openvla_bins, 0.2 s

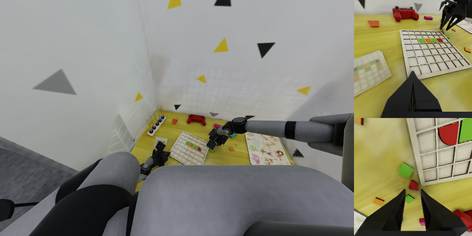R 256 169 672, 0 69 72, -73 -49 48, 35. L -51 225 625, 65 -8 76, 72 38 -58, 0. Base. Camera 626, 0 -69 -72

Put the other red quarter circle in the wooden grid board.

128 128 128 128 127 128 102 128 128 128 128 128 128 0 128 128 128
